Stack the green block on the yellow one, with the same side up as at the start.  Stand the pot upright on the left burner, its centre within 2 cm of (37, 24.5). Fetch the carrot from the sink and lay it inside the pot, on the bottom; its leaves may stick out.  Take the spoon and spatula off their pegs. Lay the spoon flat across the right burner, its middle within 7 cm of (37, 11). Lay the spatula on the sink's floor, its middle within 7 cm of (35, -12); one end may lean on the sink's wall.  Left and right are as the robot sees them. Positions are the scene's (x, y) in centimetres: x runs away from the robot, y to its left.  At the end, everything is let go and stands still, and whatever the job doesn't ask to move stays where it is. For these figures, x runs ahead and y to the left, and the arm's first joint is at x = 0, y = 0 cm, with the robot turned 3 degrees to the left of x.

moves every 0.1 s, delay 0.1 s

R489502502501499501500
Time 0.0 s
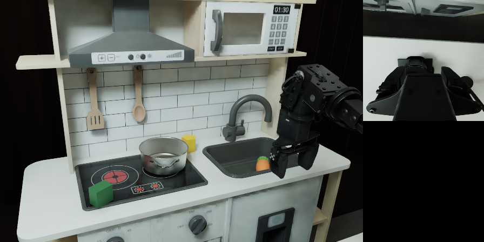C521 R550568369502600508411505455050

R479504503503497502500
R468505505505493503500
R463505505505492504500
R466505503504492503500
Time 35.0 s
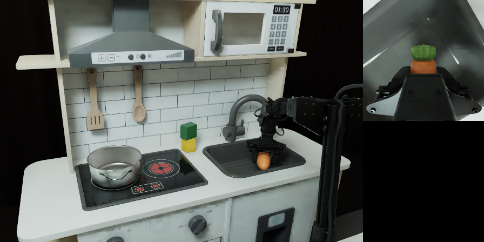C521 R559595438505597524402501519036

R466472489503492502490
R463481486501492502490
R461483486501492501490
R461487485501492500490
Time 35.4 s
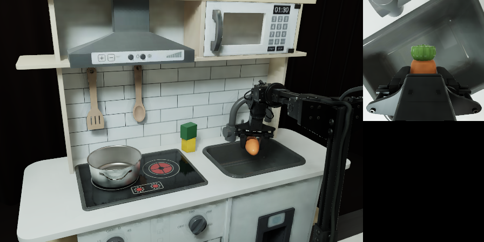C521 R546587435501596527400499508035

R461489484501491500490
R461488485501491501490
R462486486502492501490
R462486487503492501490
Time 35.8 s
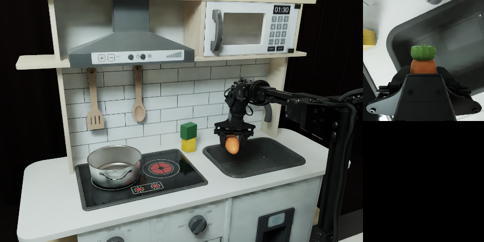C521 R532585430498596528400498499035

R473488490502494501490
R473490490501494500490
R469490489501494500490
R461490486501492501490
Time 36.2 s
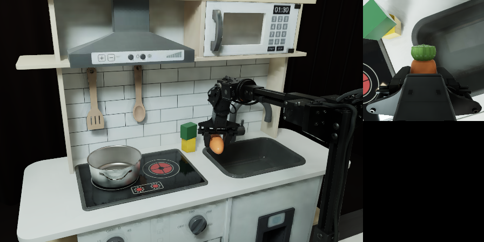C521 R521582426496596529400498492035

R473493490500494500490
R475493490500494500490
R469494489500494500490
R462494486500493500490
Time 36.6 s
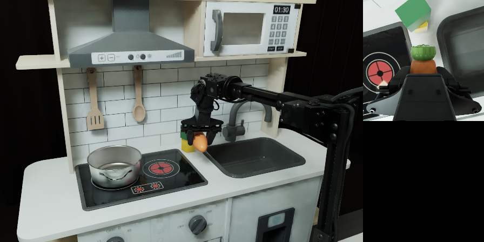C521 R510580423493595529401497485035

R473495490500494500490
R474494490500494500490
R469493488500494500490
R463491485501493501490
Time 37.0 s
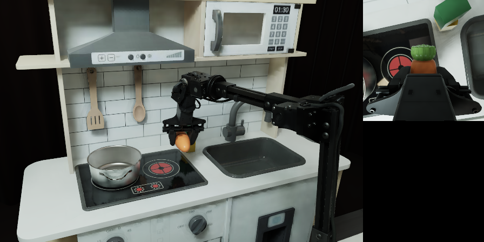C521 R499578419490595529403497478035

R474494488500494500490
R475494489500494500490
R470492488501494500490
R463492485501493501490
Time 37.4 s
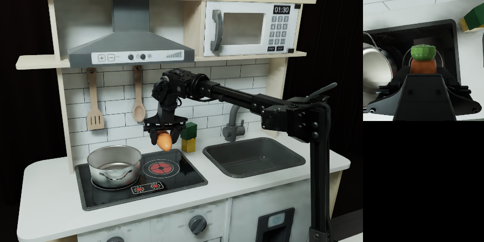C521 R488576416488595530404497471035

R474495488500494500490
R475495489500494500490
R471493488500494500490
R468492487500494500490
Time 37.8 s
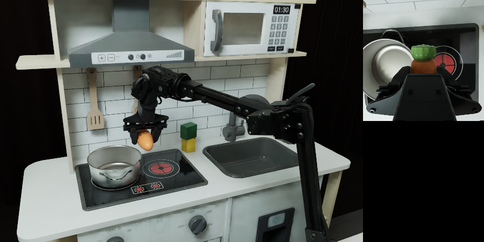C521 R477574412485594529407496463035

R477495489500495500490
R482498491500496500490
R484497492500496500490
R484497492500496500490
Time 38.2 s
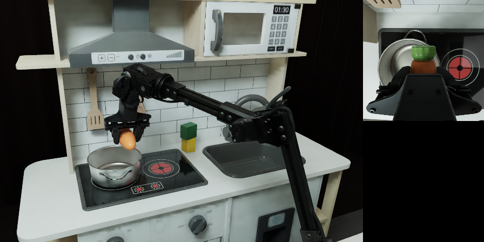C521 R469573409483594528409496458035

R486498492500496500490
R489497494500497500490
R492500494500497501490
R495502494501496502490
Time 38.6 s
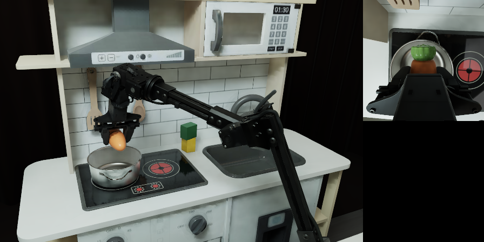C521 R465573407482594528410496456035

R496502493501495502490
R497502495500497501490
R498499496499498501490
R498498497
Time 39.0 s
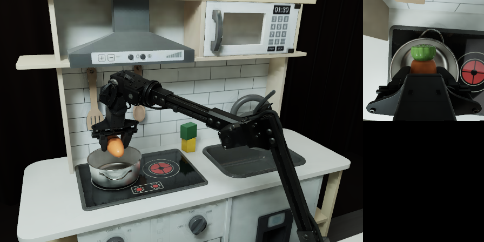C521 R464576407482594528411496454035

R498497498
R499497498
R499496498
R499496497
R499496497
R499497498
R498497497
R499496498
R499497498
R498497497
R498497497
R499496498
R499496498
R499496498
R498497497
R498497497
R499497498
R499497498
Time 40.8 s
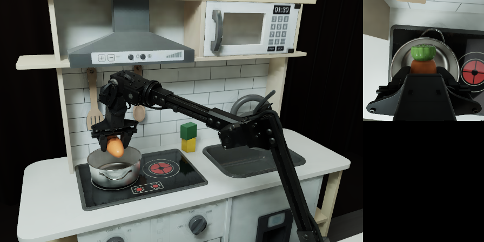C521 R464576406481595527412496453035

R499496498
R500498499
R500498499
R500498499
R500498499
R500498499
R500498499
R500511498499500497490
R500521499498501495490
R500524499498501495490
R500522500498501496490
R501521500498501495490
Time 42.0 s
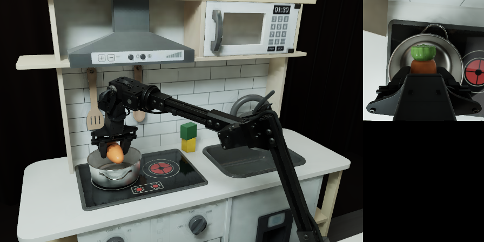C521 R464582405484596524412498452035

R500518501498501495490
R500515501499501496490
R501513501499501497490
R501511501
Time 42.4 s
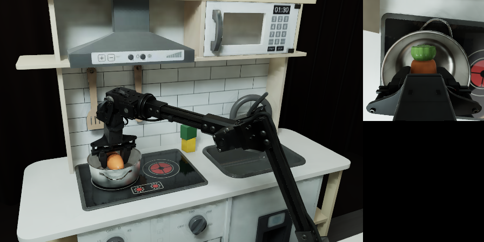C521 R464586405488597522412500452035

R501512501
R501512501
R501511501
R501508501
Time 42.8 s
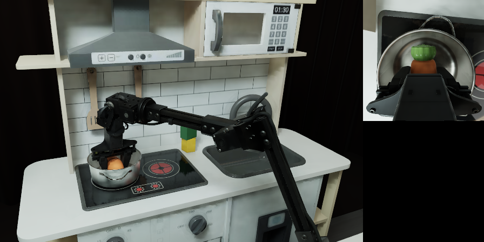C521 R464589405488597522412500452035

R501505501500501499514
R500504501500501499511
R500504501500501499509
R501504501
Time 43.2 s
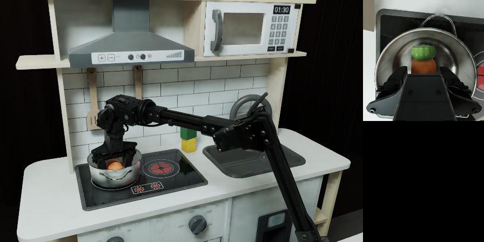C521 R464590405488597522412500452045

R501504501
R501504501
R501504501
R501504501
R500502501
R500502501
R501503501
R501503501
R500502501
R500502501
R501503501
R501503501
R500502501
R500502501
R501503501
R501503501
R500502501
R500502501
R501503501
R501503501
R500502501
R500502501
R501503501
R501503501
R500502501
R500502501
R501503501
R501487501505500502500
R501471500511500506500
R501462500515501509500
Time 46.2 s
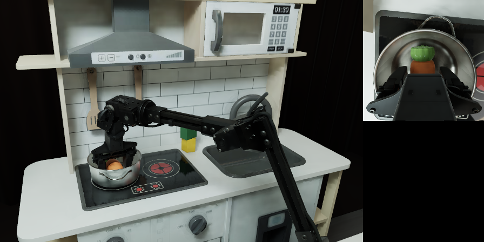C521 R464587406487595528412501453045

R501455501517501510500
R505465508518501509500
R508474514518501509500
R513480521517503509500
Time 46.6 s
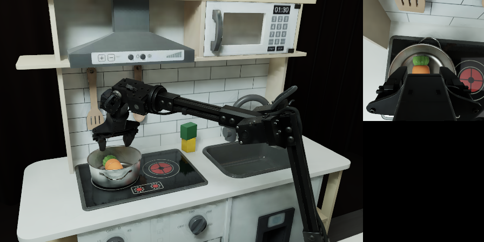C521 R464573409475582551412501453045

R517481526518504509500
R517481525518503508489
R518481525518503509489
R516482524518503509494
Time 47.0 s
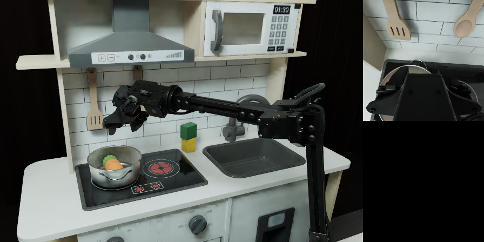C521 R468566417466563570411501455035

R516482523518503508500
R516483523518503508500
R516484523518502508500
R515486522516502507500
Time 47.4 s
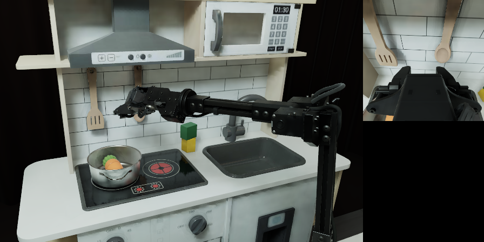C521 R472559425460537584410501457035

R514489519513503506500
R511492516510502504500
R508496510506501502500
R507499510505502502500
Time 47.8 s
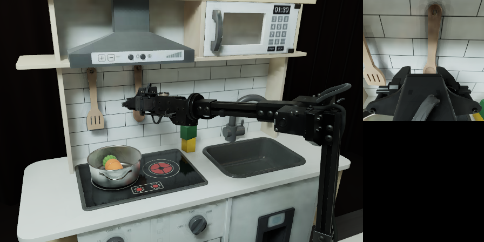C521 R476555430459522589409500458035

R506501510505502502500
R505502511505501501500
R505503509503501500500
R502503505
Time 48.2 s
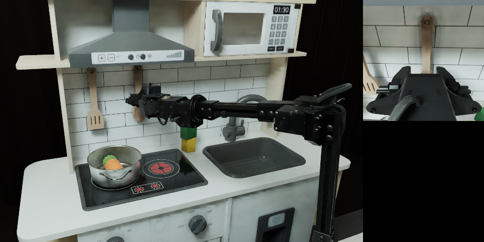C521 R477553432459513590409500459035

R498504501500500499500
R497504499
R498503499
R500503501
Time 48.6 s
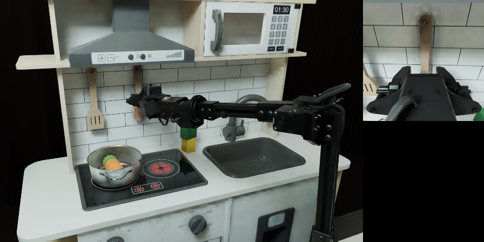C521 R477553433459513590409500459035

R500503502
R500503502
R499503501
R500503501
R500503501
R500502501
R500502501
R500502501
R500503501
R500502501
R499502501
R499502501
R500502501
R500502501
R499502500
R500502501
R500502501
R500502501
R499502500
R500502501
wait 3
R500500511
R500497519501501501500
R500497516
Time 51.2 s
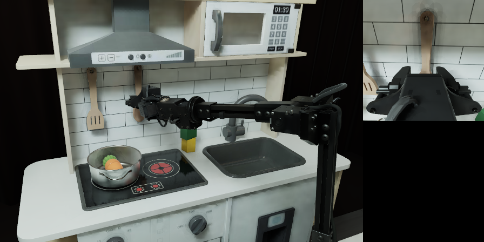C521 R475554435459513590409500459035

R501499516
R498499515
R497501513
R498501511
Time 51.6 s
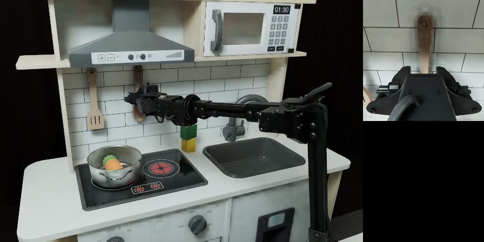C521 R474554439460513591409500459035

R500499510
R499499510
R500499509
R501499506499501500465
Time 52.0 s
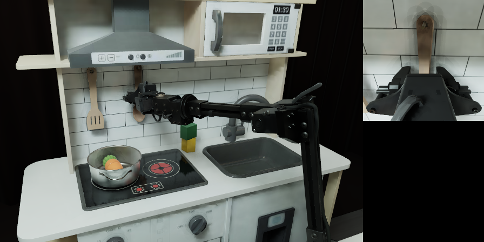C521 R473554442460513591409500459035

R502499504500501500465
R502498504500501501480
R502499503500501500485
R502498503501501500485
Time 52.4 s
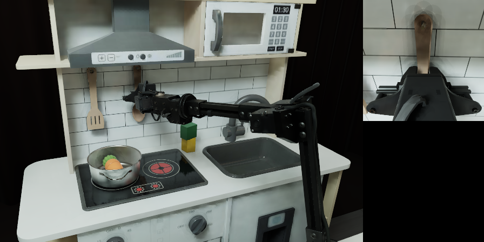C521 R473554442460514591409500460016

R502498503501500501485
R499499501
R497499499500499500490
R497499499
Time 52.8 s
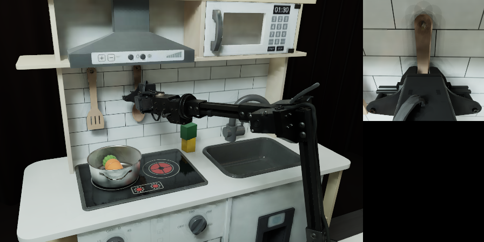C521 R473554442460513591409500460016

R499498501
hold
R500499502
hold
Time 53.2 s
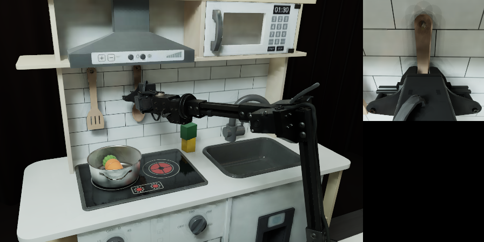C521 R473554442460514591409500460016

hold
R500499501
R500499502
hold
R505495492501500500490
R510491482502501500490
R512492477
R511492475
R509494477499499500490
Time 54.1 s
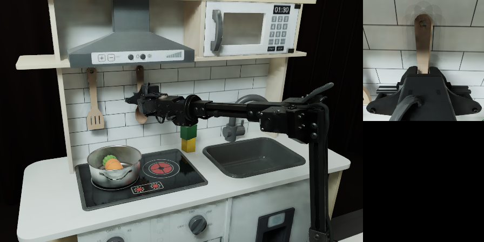C521 R476554436460514591409501459016

R509496479497500500490
R511499485492501498490
R511502490487501495490
R513506494484502495490
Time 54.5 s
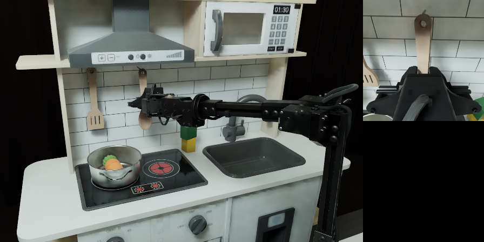C521 R479557430461528588409501459016

R515507496484503495490
R513506497484502495490
R514508498484502494490
R513511498483502493490
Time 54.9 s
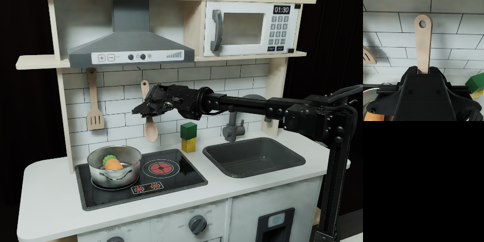C521 R482563427465552578409500459016

R511514497483502493490
R510513496483502494490
R510516496482501492490
R510514496483501493490
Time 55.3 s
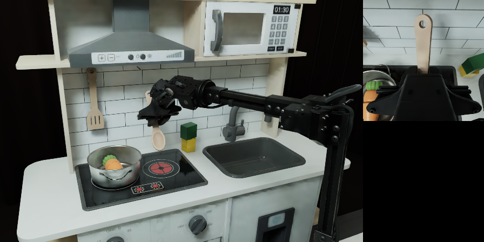C521 R486569424473573563408500460016

R511513496483502493490
R510513495483501493490
R510512495483501493490
R510513495483501493490
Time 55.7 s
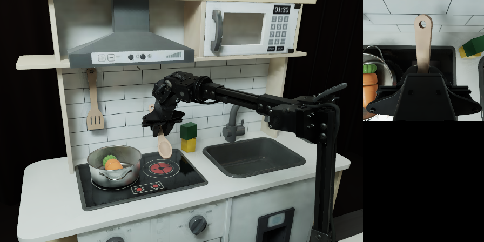C521 R489575421482588543408501460016

R510513496483501493490
R510513496482501493490
R510513495482501493490
R509514496483502493490
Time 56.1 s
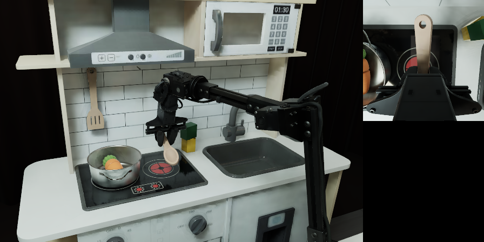C521 R493580418492598520408501461016

R508514497483501493490
R506515498482501493490
R504516499482501493490
R503518501487501495490
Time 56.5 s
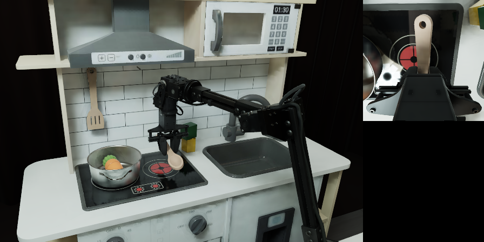C521 R495586416503600496408501461016

R502517502493501497490
R502513501495500499490
R502506500497500500490
R502506501
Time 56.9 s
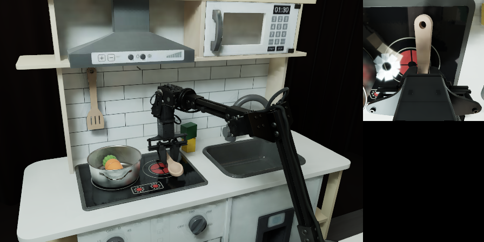C521 R495592417505599489408501461016

R502506501
R502507500
R502507500
R502504501499501500519
